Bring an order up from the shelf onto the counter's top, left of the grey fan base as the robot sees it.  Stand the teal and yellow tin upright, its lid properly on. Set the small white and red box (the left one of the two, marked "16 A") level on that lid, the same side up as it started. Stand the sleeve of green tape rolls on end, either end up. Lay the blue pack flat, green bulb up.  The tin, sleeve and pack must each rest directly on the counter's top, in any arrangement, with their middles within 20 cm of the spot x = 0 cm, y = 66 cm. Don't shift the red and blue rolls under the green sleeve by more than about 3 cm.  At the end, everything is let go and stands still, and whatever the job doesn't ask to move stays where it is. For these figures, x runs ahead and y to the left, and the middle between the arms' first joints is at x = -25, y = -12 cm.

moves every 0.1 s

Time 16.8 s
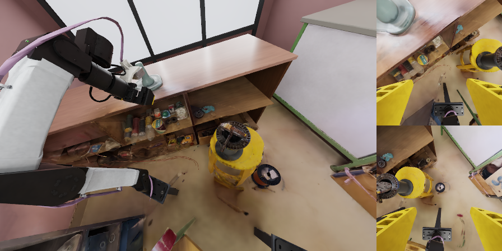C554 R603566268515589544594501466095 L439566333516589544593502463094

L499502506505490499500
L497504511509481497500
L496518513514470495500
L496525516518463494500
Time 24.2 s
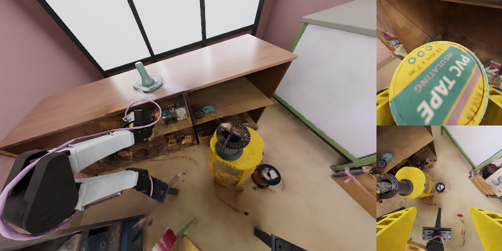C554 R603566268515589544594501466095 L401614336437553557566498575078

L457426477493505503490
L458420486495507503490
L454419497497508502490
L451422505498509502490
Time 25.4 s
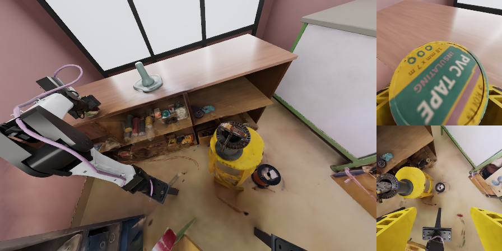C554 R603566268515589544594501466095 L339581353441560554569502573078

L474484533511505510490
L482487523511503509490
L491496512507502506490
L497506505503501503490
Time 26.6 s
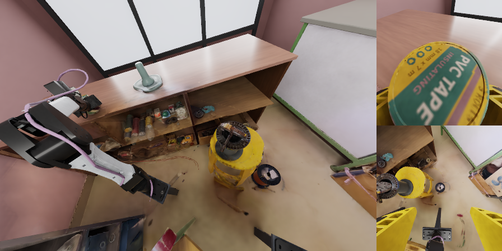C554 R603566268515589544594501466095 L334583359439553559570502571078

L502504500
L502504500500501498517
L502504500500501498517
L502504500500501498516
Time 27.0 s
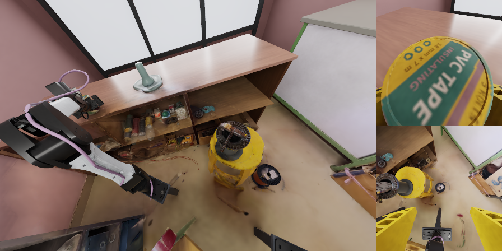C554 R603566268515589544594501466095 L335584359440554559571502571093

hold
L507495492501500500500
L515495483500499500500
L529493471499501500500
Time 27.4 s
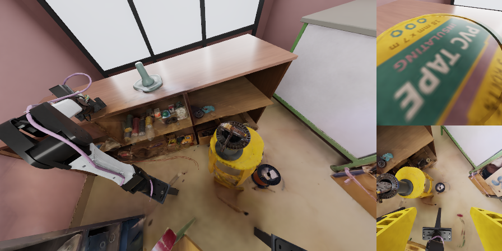C554 R603566268515589544594501466095 L337589356442558557571501570093

L538481463501502502500
L545469458504505506500
L548467457506507508500
L554480457506508510500
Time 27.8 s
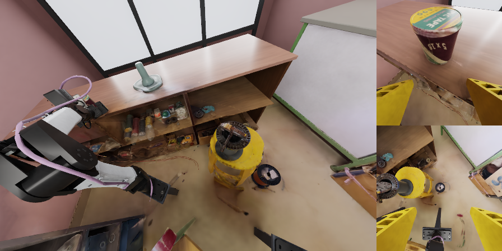C554 R603566268515589544594501466095 L351585342442555560573501568093

L558493458506507510500
L562517468505506509496
L562529482505506509500
L557542496505503508500
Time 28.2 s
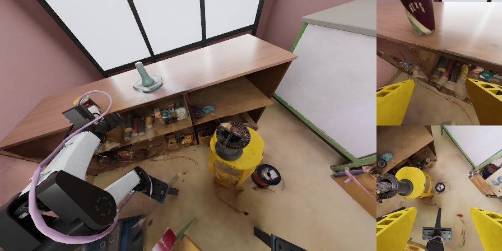C554 R603566268515589544594501466095 L374596331447553566580504560090

L549547503506499507500
L543546513508497506500
L538542520511495506500
L533534533514494506500
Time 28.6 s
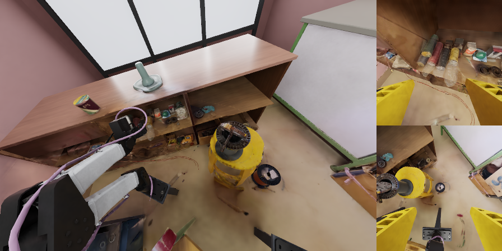C554 R603566268515589544594501466095 L394621334452556567584509553090

L531526544516493505500
L528519557518494505500
L527512566520495504500
L526504582521497505500
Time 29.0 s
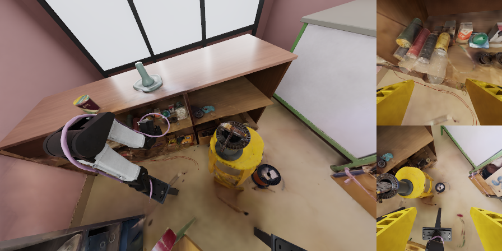C554 R603566268515589544594501466095 L406642346451558565585515550090

L527501592520499505500
L523504591515501504500
L519511583509502503500
L504508568507500503500
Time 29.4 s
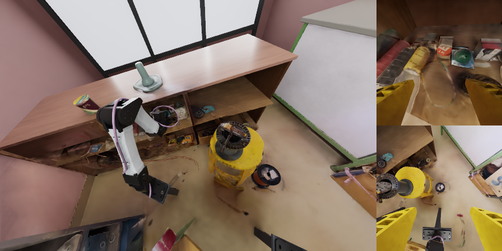C554 R603566268515589544594501466095 L413649374452550572586511549090

L493504557506499502500
L491499534504499502500
L492496518503499502500
L497496506
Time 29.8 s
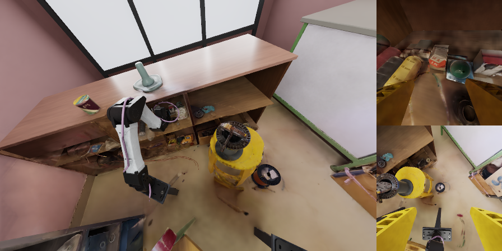C554 R603566268515589544594501466095 L411650384451546574586510550090

L501497504
L501497505
L501497505
L501496505
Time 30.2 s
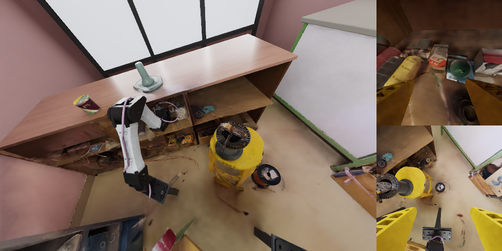C554 R603566268515589544594501466095 L411651385451547574586511550090

L501495504
L500496503
L499497501
L499498501
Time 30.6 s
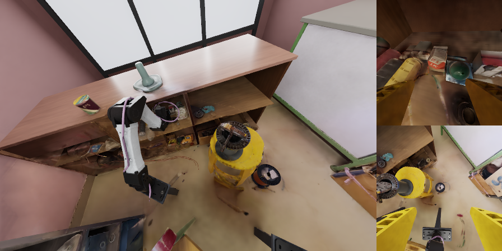C554 R603566268515589544594501466095 L411650386451545575586511550090

hold
hold
hold
hold
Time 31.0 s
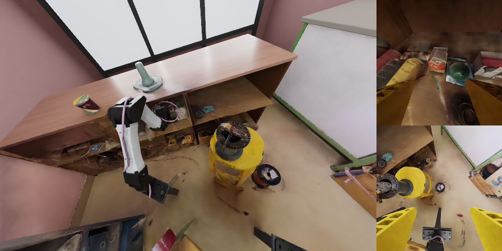C554 R603566268515589544594501466095 L411649386451545575586511550090

hold
L493505510497501500500
L487511520495502500500
L483513527495502500500
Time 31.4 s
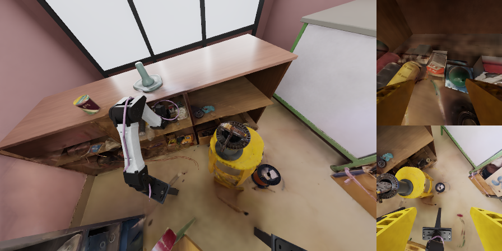C554 R603566268515589544594501466095 L409649391450544575585511551090

L481515526495502500500
L484517521494503499500
L488516520495504499500
L490515518495504499500
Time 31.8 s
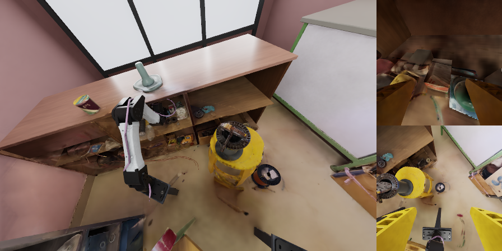C554 R603566268515589544594501466095 L403652399449544574585512551090

L490514517496503499500
L491510515498502498500
L491506514500501498500
L495505508499501498483
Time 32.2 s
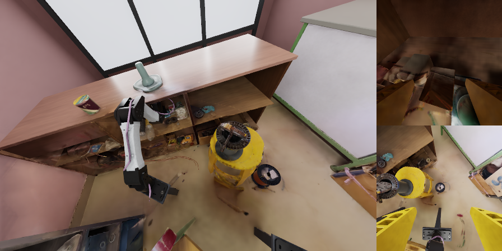C554 R603566268515589544594501466095 L400653404449544574585511552090

L498506503498502499483
L500507500497502499491
L501507499497502498500
L501507499497502498500
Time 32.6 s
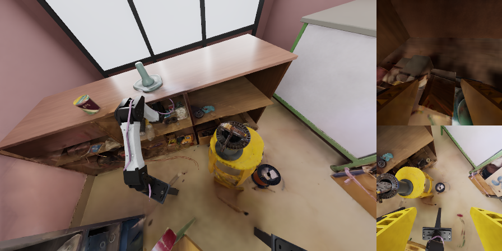C554 R603566268515589544594501466095 L399653405449543574585511552074

L501506499497502498500
L500505500498502499484
L500504499499501499484
L499504499499501499491
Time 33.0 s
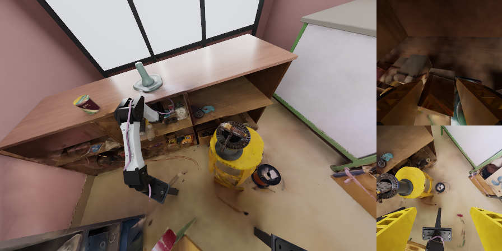C554 R603566268515589544594501466095 L399654405451545575586510550059

L499503499
L499503498
L500503498
L500503498499499501460
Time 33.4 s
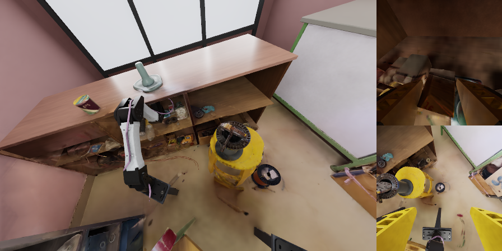C554 R603566268515589544594501466095 L399654405452545575586510550051

L500502498499499501460
L500502498499499501460
L500502498499499501460
L500502498499499500460
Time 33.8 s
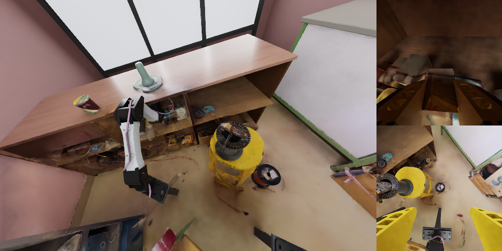C554 R603566268515589544594501466095 L399654405451545575586510550042

L500502498499499500460
L500502498
L500502498
L500502498
L499502498
L499502498
L499502499
L500502499
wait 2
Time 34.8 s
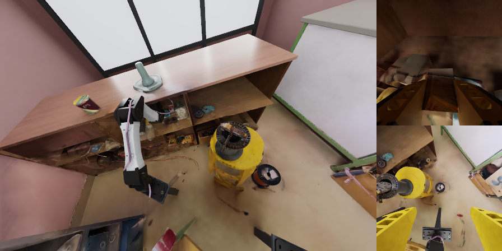C554 R603566268515589544594501466095 L399654405451545574586510551042

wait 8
L500491501503501502490
L499480503506500504490
L500472500509500506490
L500463498512500507490
L504462488513499506490
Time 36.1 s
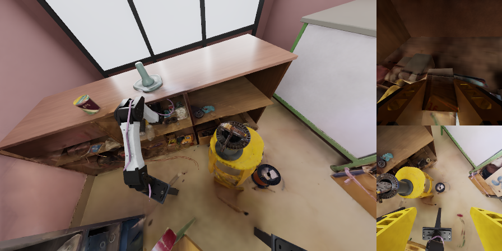C554 R603566268515589544594501466095 L398654403448542575585512552041

L509462480513499505490
L514462476514500504490
L517461476515501504490
L518459476516502503490
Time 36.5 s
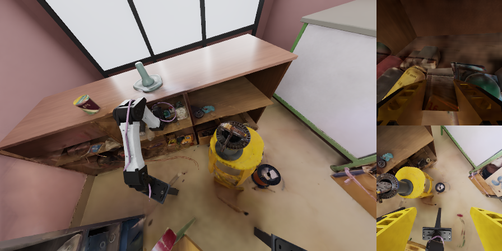C554 R603566268515589544594501466095 L401653391446539574583515553041

L518457475516502503490
L518452469517502503490
L519447463519502503490
L518435452520503503490
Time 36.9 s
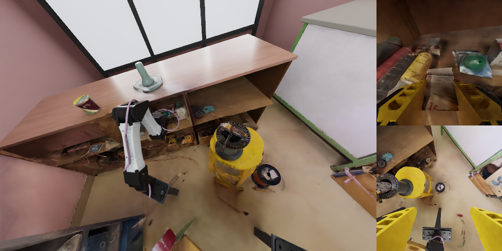C554 R603566268515589544594501466095 L407653374446538575584520551041

L517424447523504502490
L511416448520506502490
L506413453518508501490
L499413465517508499490
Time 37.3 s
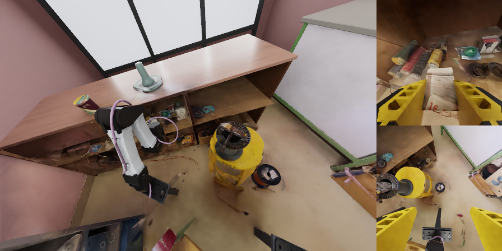C554 R603566268515589544594501466095 L409641353448536578585523546041

L497418473515509498490
L497429484512509498490
L495440485507509498490
L494450487503510498490
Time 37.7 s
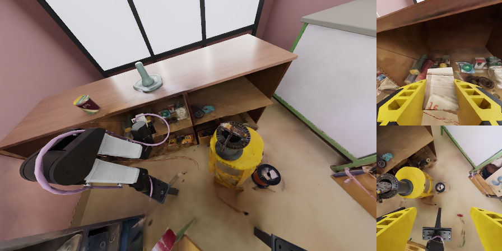C554 R603566268515589544594501466095 L406615344452525584588515546041

L494457485499511498490
L492455486497513498490
L492448489497514498490
L487431491499515497490
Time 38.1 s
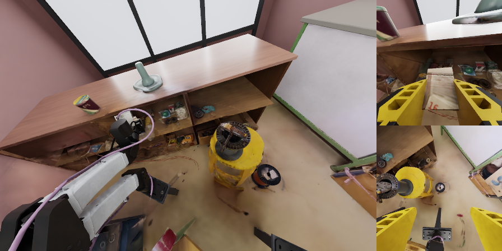C554 R603566268515589544594501466095 L398601338455528585589514543041

L485422490500516497490
L480417491500515497490
L479414492501515497490
L474415497501511498490
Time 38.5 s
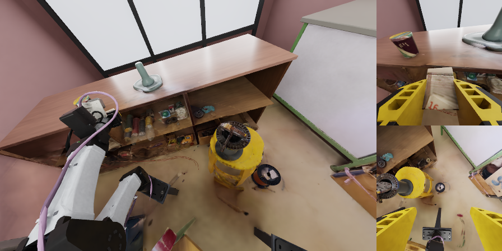C554 R603566268515589544594501466095 L384577333457533584590510542041

L469416500500508499490
L460423507499499498490
L450427510498491498490
L445439519498483499490
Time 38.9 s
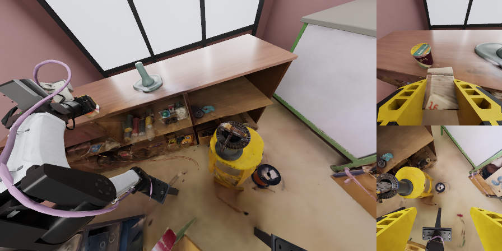C554 R603566268515589544594501466095 L366560337455545577588507547041

L439448524497476501490
L438463534499476502490
L438470542501479503490
L444469547507487506490
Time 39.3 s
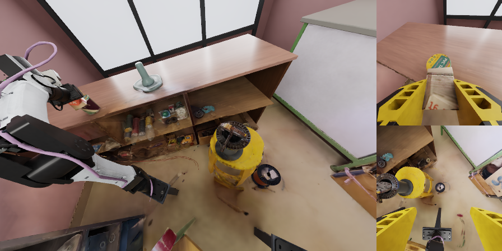C554 R603566268515589544594501466095 L344558350442555560576510564041

L448463549512493510490
L467469535513498510490
L483475523512500509490
L495469511512501508490
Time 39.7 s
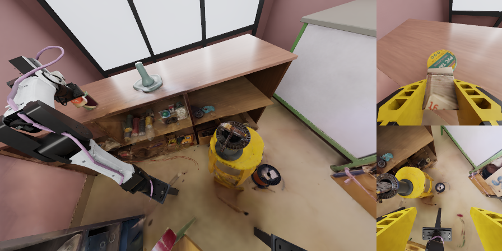C554 R603566268515589544594501466095 L333563359440557556573511567041

L497463508513501509490
L498462507513501509490
L498462507513501509490
L498462507513501509490
L498462507513501509490
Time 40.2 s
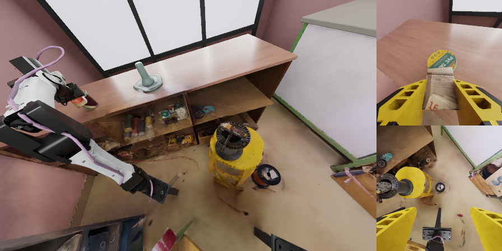C554 R603566268515589544594501466095 L333563359440557556573511567041

L498463507513501509490
L499464506512501508490
L500467504510501507490
L500472503508501506490
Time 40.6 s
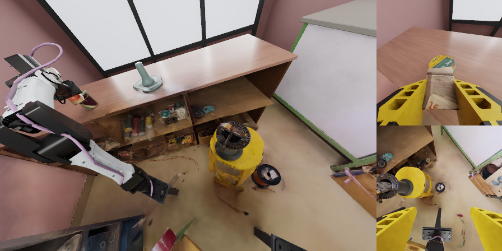C554 R603566268515589544594501466095 L332557360437549560572510568041

L501482502505501504490
L501492502
hold
L501503501
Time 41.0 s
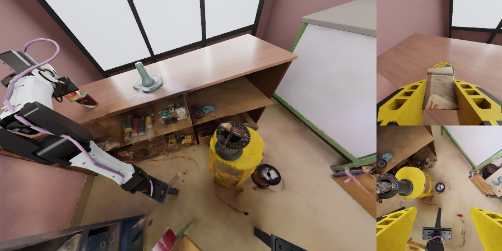C554 R603566268515589544594501466095 L332553361435545562572510569041

L501503501
L501503501
L501503500
L500503500
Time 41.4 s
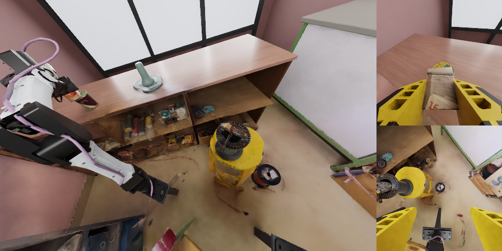C554 R603566268515589544594501466095 L332553361435544562572510568041

L500504500
L500504500
L500504500
L500505501
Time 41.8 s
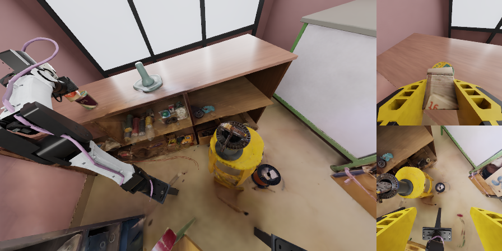C554 R603566268515589544594501466095 L332553361436545562572510568041

L499504501
L499503501
L499503501
L490504510498500498490
L481504519497500497490
L475506525497500498490
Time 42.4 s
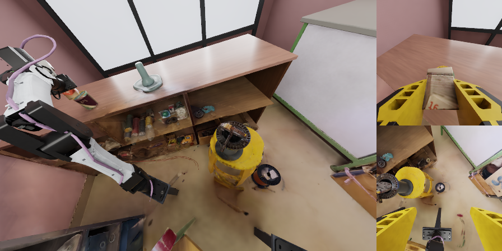C554 R603566268515589544594501466095 L329551365436545562573509568041

L474513524497500498490
L480513517498500498490
L483507514500500500490
L491503507
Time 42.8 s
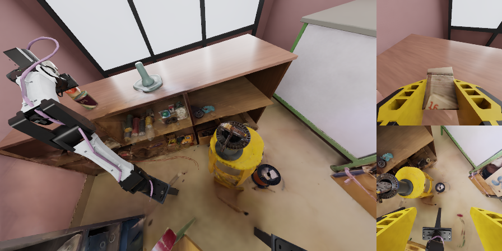C554 R603566268515589544594501466095 L323554372437546562573509568041

L495500502
L496500499
L496500499
L496500499
L497500500
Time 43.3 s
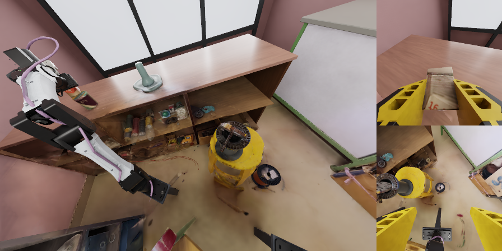C554 R603566268515589544594501466095 L323553372437546562573509568041

L498501500
L498502500
L498502500
L498502500
L498502500
L498501500
hold
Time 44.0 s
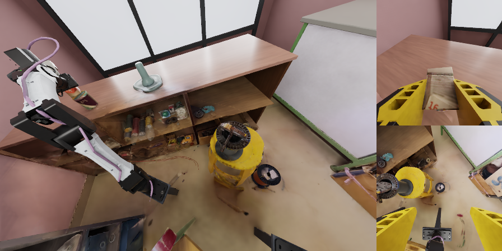C554 R603566268515589544594501466095 L323554372437546562573509567041

hold
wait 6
L500500501501500501490
L500501502503500502490
L500505501
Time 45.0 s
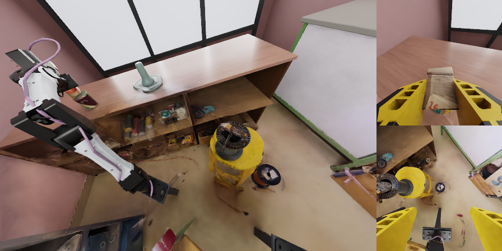C554 R603566268515589544594501466095 L321556373436545563573510568041

L502508499
L505500495500500500490
L507503493498500498490
L507503493498500497540
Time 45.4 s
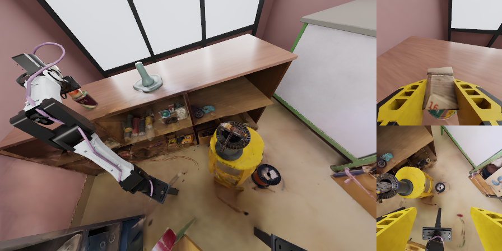C554 R603566268515589544594501466095 L321557374436543563573510568041

L507503494498500497540
L507503494498499497540
L507503493498499497512
L515498485499499498507
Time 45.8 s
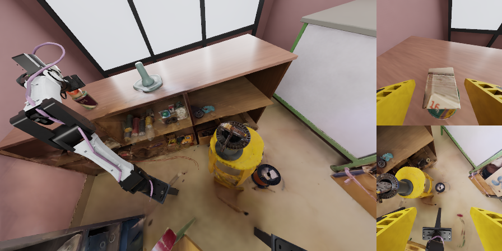C554 R603566268515589544594501466095 L321558374436544563573510567088

L523492477500499500500
L533485468501500501500
L538471464504502503500
L543468460506504505495
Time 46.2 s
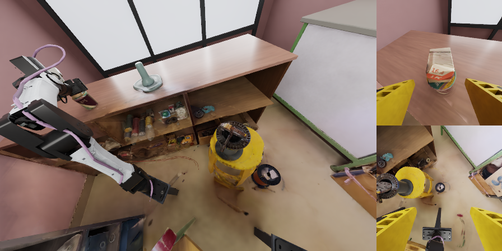C554 R603566268515589544594501466095 L330558364437546562574510567088

L546473459507507504495
L553494457508512504488
L557510456509515504491
L559532461510517505491
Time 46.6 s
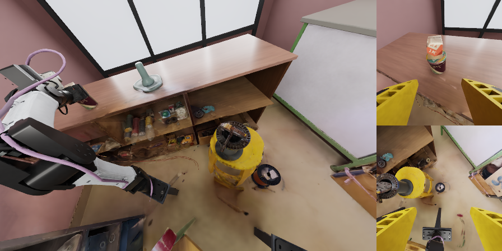C554 R603566268515589544594501466095 L347559348443542570579507560075

L558539470511519506495
L554547481513520507500
L551550487513520507500
L548554493514519507500
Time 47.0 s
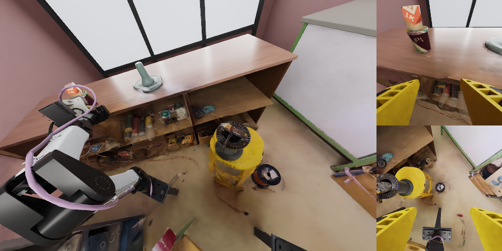C554 R603566268515589544594501466095 L365582338456536582589504546072

L546553496514518508500
L545552503513519508500
L545549509513520509500
L544544518511522508500
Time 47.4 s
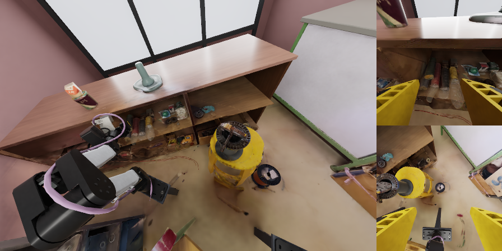C554 R603566268515589544594501466095 L379608336470532590595501531072

L543542523509523507500
L542538534506524506500
L542538542504526506500
L544544549498528503500
